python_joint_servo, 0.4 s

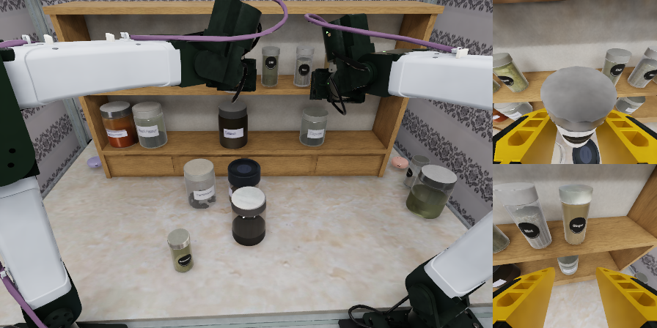R joints 24 78 69 -19 33 15, 405 -218 302, 90 -19 -39, -19 -98 2, 56. L joints -47 96 92 -20 -43 -15, 398 15 341, 95 -6 -31, -8 -100 -3, 42. Camera -229 12 530, 82 -3 -57, -4 -100 0
right.servo_j([0.419, 1.358, 1.213, -0.340, 0.580, 0.263])
right.gripper.move(0.056)
left.servo_j([-0.814, 1.678, 1.603, -0.342, -0.745, -0.270])
left.gripper.move(0.042)

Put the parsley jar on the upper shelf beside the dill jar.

right.gripper.move(0.055)
left.servo_j([-0.778, 1.791, 1.737, -0.338, -0.736, -0.265])
left.gripper.move(0.000)
